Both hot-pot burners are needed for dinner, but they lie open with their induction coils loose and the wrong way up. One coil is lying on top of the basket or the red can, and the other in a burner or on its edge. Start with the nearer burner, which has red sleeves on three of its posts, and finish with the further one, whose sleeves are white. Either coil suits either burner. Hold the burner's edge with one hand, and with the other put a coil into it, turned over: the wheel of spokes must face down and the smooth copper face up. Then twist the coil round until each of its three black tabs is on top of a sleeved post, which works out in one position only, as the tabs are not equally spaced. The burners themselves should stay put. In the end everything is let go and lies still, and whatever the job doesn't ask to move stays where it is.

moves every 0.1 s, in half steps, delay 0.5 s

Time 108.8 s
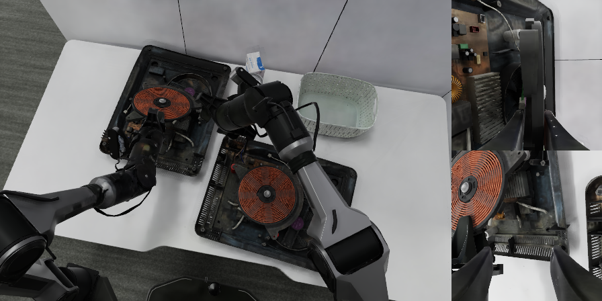C571 R492665332461587530577549459045 L462683342505550587519414548014

R519510523505506495500 L494470509512498500490
R519512523505506495500 L493470507512498500490
R516510519504504497500 L495474507510498498490
R509506513 L495480505506498499490
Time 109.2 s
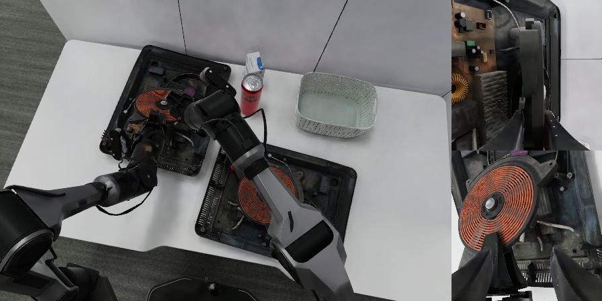C571 R482666335468586541576549456045 L463684342505550586518414548014

R502504508 L498486502
R498504502 L500492500
L500496500
hold
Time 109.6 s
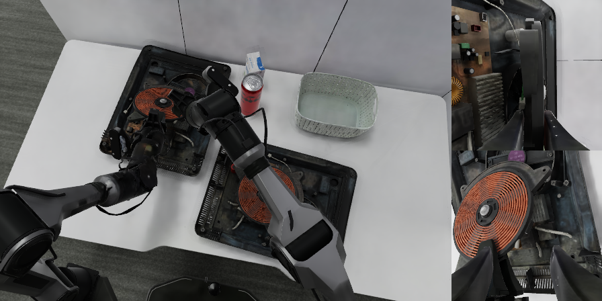C571 R484667337471586543576548455045 L462682343505547588518413546014

hold
hold
hold
hold
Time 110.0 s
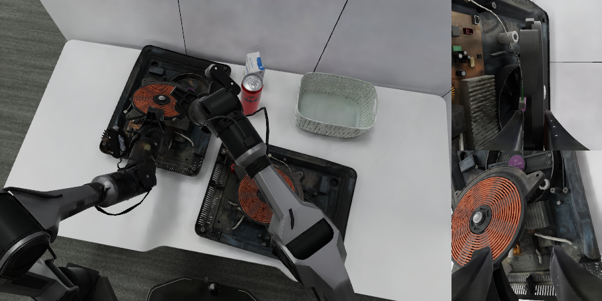C571 R485667338471585544575549455045 L462680343505546589517412544014

hold
hold
R511546496496484491500
R525592491493468483500
